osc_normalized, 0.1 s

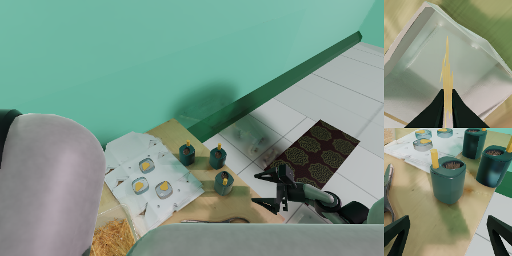R 358 -153 68, 29 89 -36, 95 -31 0, 85. L 7 451 78, -1 -10 -100, -99 16 0, 9. Base. Camera 65 60 653, 69 0 -72, 0 -100 0

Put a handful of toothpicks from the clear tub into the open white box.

[0.000, 0.000, 0.000, 0.000, 0.000, 0.000, -0.90, 0.006, -0.017, -0.074, -0.011, 0.000, -0.005, 0.94, 0.000, 0.000, 0.000]
